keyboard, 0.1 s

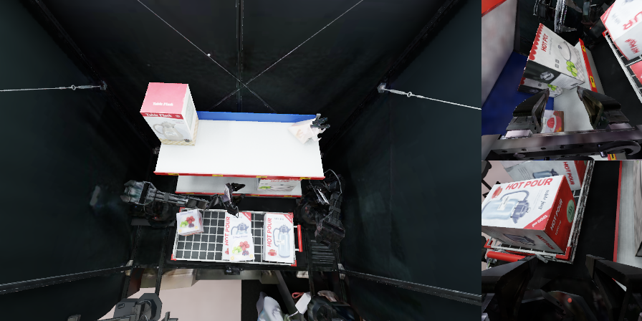R 376 1081 243, -70 60 -38, -20 35 92, 55. L 29 1022 285, 88 25 41, 3 82 -57, 55. Camera 1286, 2 91 41, 100 -2 0

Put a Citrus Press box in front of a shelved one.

R> a3 f1 s7 q2 L> a5 r2 s8 e1
